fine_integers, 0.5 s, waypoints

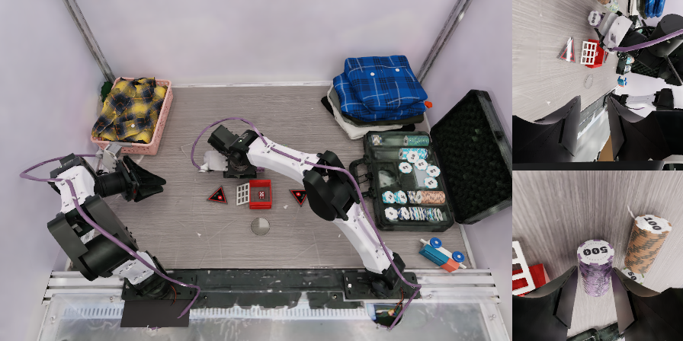R 370 57 34, 37 9 -92, 93 4 37, 38. L 244 304 159, 53 -71 -46, 19 -44 88, 33. Camera -179 21 955, 50 2 -87, 0 -100 -2
37011,5710,3419,19844,21044,4812,3828,24424,30426,15904,20131,5427,4621,3310

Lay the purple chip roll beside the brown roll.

37352,6955,3904,20088,21015,5776,2610,24424,30424,15888,20124,5414,4613,3358
